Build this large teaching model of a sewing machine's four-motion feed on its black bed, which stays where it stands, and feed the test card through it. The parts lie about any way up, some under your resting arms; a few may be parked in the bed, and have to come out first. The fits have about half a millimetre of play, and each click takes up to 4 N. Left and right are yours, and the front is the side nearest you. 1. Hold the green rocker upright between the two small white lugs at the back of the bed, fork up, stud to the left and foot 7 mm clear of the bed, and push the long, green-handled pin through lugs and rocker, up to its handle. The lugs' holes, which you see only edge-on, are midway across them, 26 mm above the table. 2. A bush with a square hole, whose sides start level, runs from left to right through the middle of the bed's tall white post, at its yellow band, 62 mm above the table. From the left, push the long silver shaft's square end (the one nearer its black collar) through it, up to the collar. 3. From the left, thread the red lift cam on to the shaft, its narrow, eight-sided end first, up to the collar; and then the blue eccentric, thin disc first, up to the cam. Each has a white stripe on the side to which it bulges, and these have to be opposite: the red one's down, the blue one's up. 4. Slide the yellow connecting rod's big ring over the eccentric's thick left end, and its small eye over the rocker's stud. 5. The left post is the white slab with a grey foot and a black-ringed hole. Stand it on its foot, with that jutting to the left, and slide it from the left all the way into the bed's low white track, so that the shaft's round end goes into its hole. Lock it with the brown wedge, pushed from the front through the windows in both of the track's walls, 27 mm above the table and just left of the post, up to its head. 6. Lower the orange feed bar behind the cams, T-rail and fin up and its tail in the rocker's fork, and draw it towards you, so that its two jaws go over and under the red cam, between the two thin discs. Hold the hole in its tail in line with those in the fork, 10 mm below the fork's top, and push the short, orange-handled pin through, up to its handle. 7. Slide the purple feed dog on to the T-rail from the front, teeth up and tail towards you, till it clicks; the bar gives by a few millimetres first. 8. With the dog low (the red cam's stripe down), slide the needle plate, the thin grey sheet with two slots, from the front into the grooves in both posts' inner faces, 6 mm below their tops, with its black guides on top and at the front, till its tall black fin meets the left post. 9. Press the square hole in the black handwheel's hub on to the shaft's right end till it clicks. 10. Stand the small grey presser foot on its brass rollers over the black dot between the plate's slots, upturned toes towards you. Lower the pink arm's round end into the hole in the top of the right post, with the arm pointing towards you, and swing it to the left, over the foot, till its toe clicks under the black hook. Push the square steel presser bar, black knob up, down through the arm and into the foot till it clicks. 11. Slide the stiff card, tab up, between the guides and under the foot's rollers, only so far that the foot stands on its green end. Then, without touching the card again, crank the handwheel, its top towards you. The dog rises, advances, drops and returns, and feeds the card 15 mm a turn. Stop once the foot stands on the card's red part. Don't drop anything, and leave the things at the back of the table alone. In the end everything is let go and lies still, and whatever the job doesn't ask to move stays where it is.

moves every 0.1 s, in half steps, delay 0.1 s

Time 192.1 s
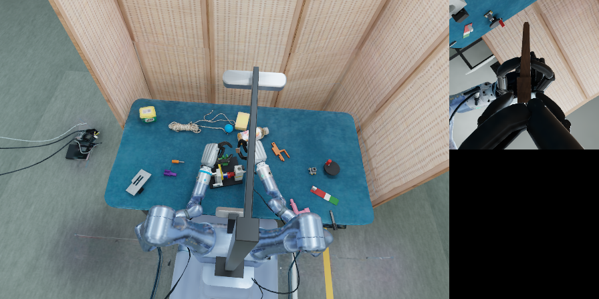C562 R518766392408534517494442581012e587755284 L510757386599507514492446584029e426754296

L514500501
L510502501
L512502503500502498500
L514502503e502496532
